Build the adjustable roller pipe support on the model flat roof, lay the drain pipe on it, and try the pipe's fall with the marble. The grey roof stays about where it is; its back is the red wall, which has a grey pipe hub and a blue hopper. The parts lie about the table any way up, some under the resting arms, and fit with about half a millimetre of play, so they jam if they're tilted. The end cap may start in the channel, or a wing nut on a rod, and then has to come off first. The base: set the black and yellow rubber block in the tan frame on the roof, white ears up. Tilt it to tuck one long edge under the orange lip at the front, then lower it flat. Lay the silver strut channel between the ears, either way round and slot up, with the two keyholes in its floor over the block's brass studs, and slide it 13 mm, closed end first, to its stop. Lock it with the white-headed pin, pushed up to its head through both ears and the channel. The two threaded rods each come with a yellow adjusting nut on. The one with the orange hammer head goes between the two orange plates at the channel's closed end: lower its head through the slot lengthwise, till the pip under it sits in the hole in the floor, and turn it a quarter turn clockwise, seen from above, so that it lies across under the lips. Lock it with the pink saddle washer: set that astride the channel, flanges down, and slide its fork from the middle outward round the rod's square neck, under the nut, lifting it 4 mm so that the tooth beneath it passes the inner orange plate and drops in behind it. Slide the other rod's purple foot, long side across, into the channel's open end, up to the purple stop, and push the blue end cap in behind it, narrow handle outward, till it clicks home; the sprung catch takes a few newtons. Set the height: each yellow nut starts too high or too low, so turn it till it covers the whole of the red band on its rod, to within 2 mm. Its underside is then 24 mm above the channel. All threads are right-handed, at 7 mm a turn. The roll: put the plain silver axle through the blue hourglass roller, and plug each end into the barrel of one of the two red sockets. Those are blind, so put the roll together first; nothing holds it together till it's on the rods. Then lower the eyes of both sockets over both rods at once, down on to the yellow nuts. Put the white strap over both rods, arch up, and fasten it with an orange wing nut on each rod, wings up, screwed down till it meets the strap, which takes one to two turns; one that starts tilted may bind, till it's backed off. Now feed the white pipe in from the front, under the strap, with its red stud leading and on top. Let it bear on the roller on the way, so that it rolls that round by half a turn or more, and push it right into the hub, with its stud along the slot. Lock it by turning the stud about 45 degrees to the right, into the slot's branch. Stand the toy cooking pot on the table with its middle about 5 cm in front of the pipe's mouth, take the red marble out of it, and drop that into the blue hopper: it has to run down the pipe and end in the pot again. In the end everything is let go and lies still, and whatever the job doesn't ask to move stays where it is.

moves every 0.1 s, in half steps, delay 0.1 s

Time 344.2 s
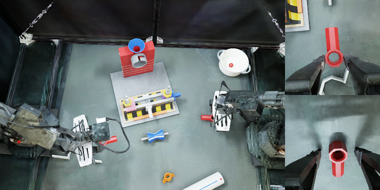C569 R571736314503600501493501400051 L466704285547588511525499403027

R499500501501500501460
R500500500501498501460
R500500497500500500462
R501500499500500500474
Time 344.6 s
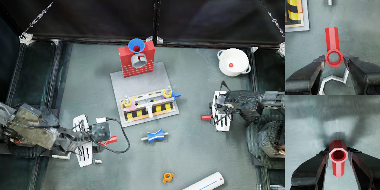C569 R570736314503600501493501400026 L466704285547588511525499403027

R500500500500500500474
R501500499500500500474
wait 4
R483480494500494503490 L515526505
R467460487501490504490 L531552510
R455450486503488506490 L535560514
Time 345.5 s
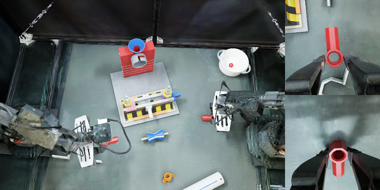C569 R570735313503600501494501400026 L468706285547587511524498403027

R437460481501484507490 L539562516
R428472477500482506490 L545562514
R425480476500480503490 L548558511
R421486472500480503490 L546558512
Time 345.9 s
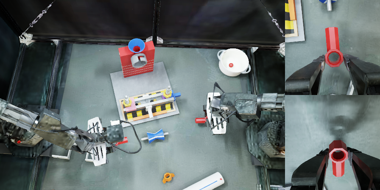C569 R560729309502600501505501400026 L476719287546588511524499403027

R417490470500480503490 L543560515
R419490473498482504490 L536556513499498499490
R429496478500484506490 L525536510
R439498483501486507490 L515518502
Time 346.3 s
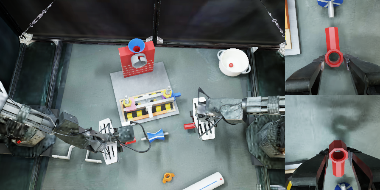C569 R549729304501600501516501401026 L482729289546588511525499403027

R446500482501488507490 L511508501
R453498486501490507490 L508506500501500499490
R461496490500492506490 L506504500
R466496493500494506490 L504500502
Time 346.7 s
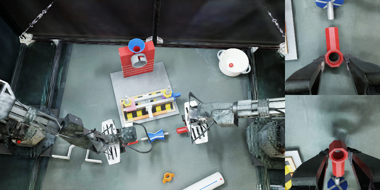C569 R544730301500600501520501402026 L483731289546588511525499403027

R473498497 L503496500
R480504499 L503496500
R482506501500498503490 L503494500
R484506501 L503494500
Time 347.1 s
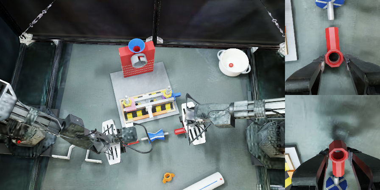C569 R542732301500600501522501402026 L484732289546588511524500403027

R483506499 L501496499
R484502501500500503490 L501496499
R484498501
R486494499 L501496501
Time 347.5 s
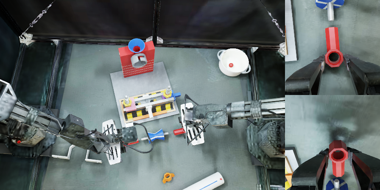C569 R542734301500600501522501402026 L484732289546588511525499403027

R486494499 L501496501
R484492501
R483492499
R489494499
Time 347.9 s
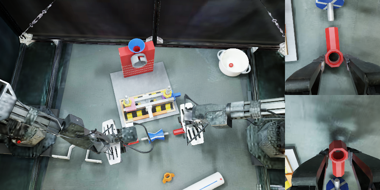C569 R541733301499600501522501402026 L484731289546588511525499403027

R494498500
hold
hold
hold
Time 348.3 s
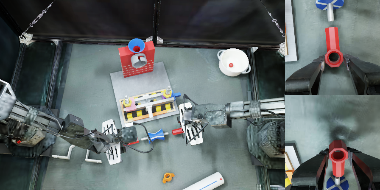C569 R540733301499600501522501402026 L484731289546588511525499403027

hold
R496500501 L503502503499504501490
R493500501 L507504505
R493502501500502500490 L510504505496502501490
R493500501 L510506502
R496500501 L507506502
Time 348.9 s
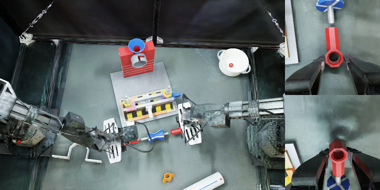C569 R538733301499600501522501402026 L485731290547588509523498403027

L503508500
L501508499
L501506499
L501506499
L501506499
L501504499
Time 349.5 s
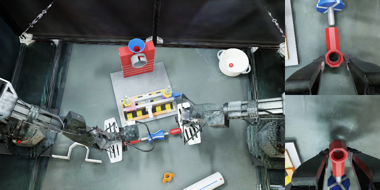C569 R538733301499600501521501402026 L485731290546588509523498403027

L500504500
hold
hold
hold
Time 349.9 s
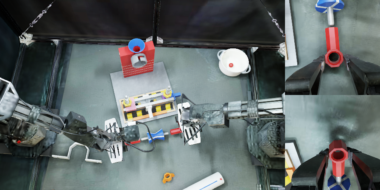C569 R538733301499600501521501402026 L485732290546588509523498403027

hold
R497500497 L506500503500500503490
R495500494500500497490 L510500505
R489500494 L511500506
R489502494 L513502505
R490502495 L511502503
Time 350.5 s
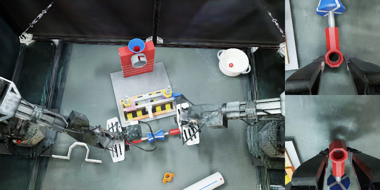C569 R537733300500600501520501402026 L488732290545589508523498403027

R487500495 L511500503
R486502496 L513498505
R486502496 L513500505
R486500496 L513500502
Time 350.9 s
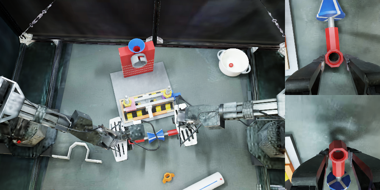C569 R535733300500600501520501402026 L490732291545589508523498403027

R486500496 L514500504
R486500496 L513498505
R487500495 L511500503
R486498496501500501490 L511500501
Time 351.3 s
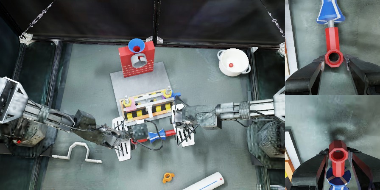C569 R533733299500600501520501402026 L492732291545589508523498403027

R490500498 L507498502
R492500500
R493498498
R492498497
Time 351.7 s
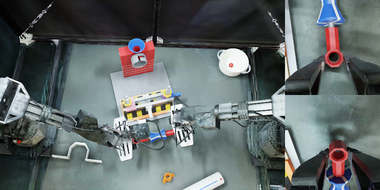C569 R532733299501600501520501402026 L493732291545589509523498403027

R494498497
R494498497
R493498498
R494500497
R500466503 L497468506
R505430509500500500490 L492436512503500500490
R502402523 L495408521
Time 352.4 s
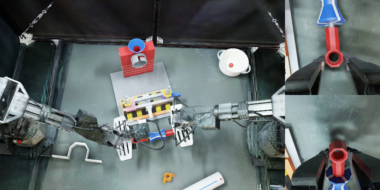C569 R532729299501600501520501402026 L493728292544589509522499402027

R498394534 L494400527
R495402548500500503490 L488406540497494497490
R493410552 L485414549496494498490
R492412556498498504490 L483418553499494499490
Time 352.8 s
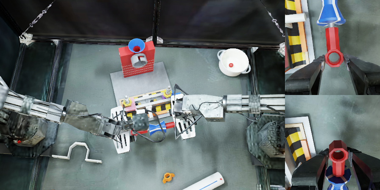C569 R531715304501600501521501402026 L491714297544589510522500402027

R492416556 L483420553499494499490
R492422556499498501490 L485420552497494497490
R490426555497498500490 L486420553497496497490
R489432559 L487426555
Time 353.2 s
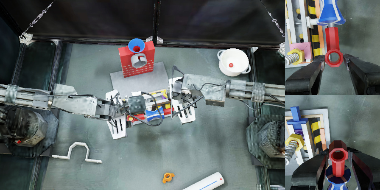C569 R528702314500600501522501403026 L489701306545589510523500403027

R484436560499498501490 L490432558499494496490
R486454556 L492454553499496496490
R488472549 L493472546
R487482539 L497484538
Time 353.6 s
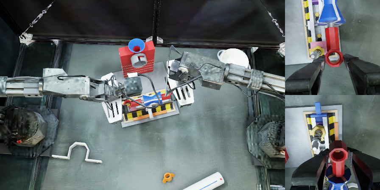C569 R526693325500600500523500403026 L486692317545589510524499403027

R490486525 L500488524
R492490521501500504490 L499494517
R491494517 L498498515
R489496518 L496502514499498499490
